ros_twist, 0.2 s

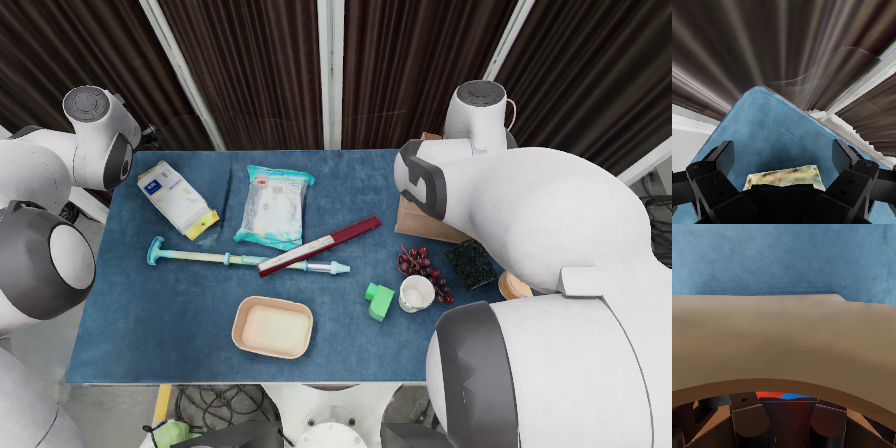R 577 -277 117, -3 -15 -99, -20 -97 16, 51. L 725 498 79, 33 25 -91, 60 -80 -1, 85. Camera 175 -19 872, 41 1 -91, 2 -100 -1

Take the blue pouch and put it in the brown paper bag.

right_twist: {linear: {x: 0.001, y: -0.001, z: -0.005}, angular: {x: 0.00, y: 0.00, z: 0.00}}
right_gripper: {position: 0.052}
left_twist: {linear: {x: 0.000, y: 0.000, z: 0.000}, angular: {x: 0.00, y: 0.00, z: 0.00}}
left_gripper: {position: 0.085}
